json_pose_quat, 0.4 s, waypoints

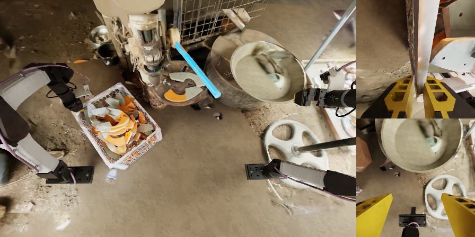R 275 -546 450, 47 0 -88, -2 -100 -1, 94. L 324 486 222, -22 -4 -97, -75 -63 20, 13. Camera 8 13 927, 35 -6 -93, -2 -100 6
{"right": {"position": [0.275, -0.546, 0.450], "rotation": [0.002, -0.970, 0.012, -0.243], "gripper": 0.094}, "left": {"position": [0.324, 0.486, 0.222], "rotation": [0.068, 0.898, -0.425, -0.091], "gripper": 0.013}}

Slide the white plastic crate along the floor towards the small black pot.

{"left": {"position": [0.349, 0.518, 0.253], "rotation": [0.047, 0.910, -0.408, -0.051], "gripper": 0.000}}
